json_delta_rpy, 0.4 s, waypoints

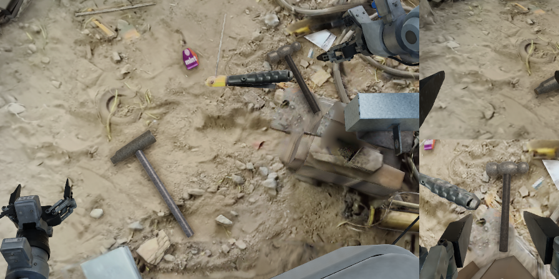R 472 -377 197, 33 33 -88, 16 -94 -29, 53. L 431 332 237, 80 -23 -55, -27 -96 0, 101. Camera 153 61 1332, 20 -8 -98, -39 -92 0

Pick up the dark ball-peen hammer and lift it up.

{"right": {"position": {"x": 16.2, "y": -5.3, "z": -46.8}, "rotation": {"roll": 2.0, "pitch": 6.4, "yaw": -1.4}, "grip": 0.49}}
